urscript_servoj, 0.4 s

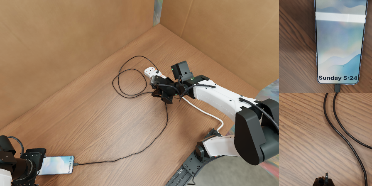R joints -22 83 46 -25 -34 -46, 336 -284 116, 58 36 -73, 54 -84 1, 0. L joints 1 118 102 -73 -4 -49, 407 271 130, 3 7 -100, 76 -65 -2, 91. Camera 147 0 773, 33 -32 -89, -69 -72 0
servoj([-0.3830, 1.4462, 0.7954, -0.4359, -0.5942, -0.7956]) # right
rq_move(255) # right
servoj([0.0206, 2.0532, 1.7857, -1.2674, -0.0698, -0.8513]) # left
rq_move(2) # left

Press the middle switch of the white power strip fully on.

servoj([-0.5857, 1.5792, 0.9311, -0.5820, -0.7099, -1.0120]) # right
rq_move(1) # left
